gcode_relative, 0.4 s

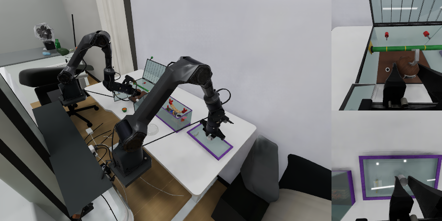R 419 -381 39, 23 7 -97, -8 -99 -9, 26. L 356 196 86, 82 0 -57, 0 -100 -1, 48. Camera -149 -625 653, 55 57 -61, 72 -69 0

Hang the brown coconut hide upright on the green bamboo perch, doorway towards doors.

T1 G91 G1 X1.1 Y0.2 Z0.5 A-0.2 B0.1 C-0.1 S47.5
T2 G91 G1 X-0.3 Y0.1 Z-0.1 A0.0 B0.0 C0.0 S38.1
